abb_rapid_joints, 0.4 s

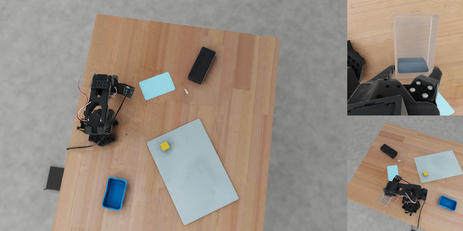R joints -94 -34 53 71 -11, -7 130 43, 1 2 -100, 16 99 2, 57. Camera 245 -215 1292, -3 22 -97, 99 13 0
MoveAbsJ [-94.4,-34.4,52.6,70.7,-10.9], vmax, fine, tool0;
g_MoveTo 57.4;

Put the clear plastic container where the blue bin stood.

MoveAbsJ [-94.3,-35.2,51.7,71.1,-10.9], vmax, fine, tool0;
g_MoveTo 38.5;
